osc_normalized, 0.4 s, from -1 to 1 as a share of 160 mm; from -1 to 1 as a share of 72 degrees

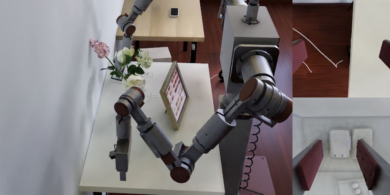R 587 -432 30, 21 -6 -97, -30 -95 -1, 38. L 478 415 149, 2 -1 -100, -1 -100 1, 84. Camera 339 1498 1289, 4 -80 -59, -100 -5 0

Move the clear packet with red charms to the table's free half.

[0.010, -0.001, 0.087, 0.001, -0.003, -0.005, -0.23, 0.000, 0.000, 0.000, 0.000, 0.000, 0.000, -1.00]
